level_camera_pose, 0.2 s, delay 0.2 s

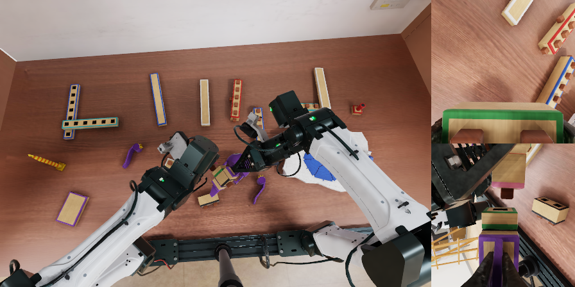R 57 582 134, -77 58 -27, 53 82 23, 5. L -39 638 186, 18 80 57, 65 -53 54, 63. Camera 786, 0 95 32, 100 0 0
R514646284423558473553582523005 L490659297518580557565447554063

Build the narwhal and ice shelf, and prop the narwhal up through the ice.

R513649282424556469553583519000 L491659297518579558564446554022
